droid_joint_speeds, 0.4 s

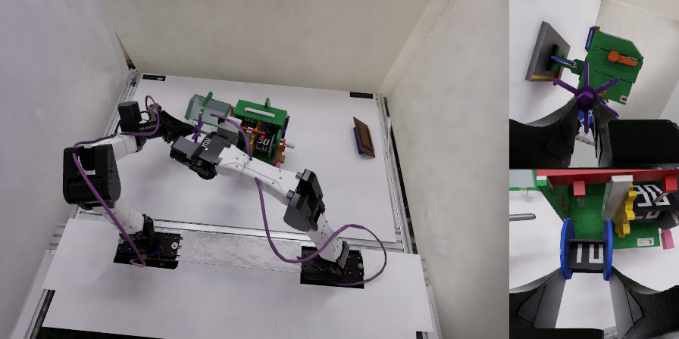R joints 68 123 123 -82 53 80, 263 55 196, 78 -21 -59, -26 -97 1, 52. L joints 11 94 48 10 61 -68, 376 218 162, 57 -77 -29, 30 -13 94, 18. Camera -161 -50 922, 47 3 -88, 10 -99 2

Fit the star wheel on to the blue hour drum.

[0.00, 0.00, 0.00, 0.00, 0.00, 0.00, 0.88, -0.04, 0.06, 0.08, 0.02, 0.05, -0.11, 1.00]
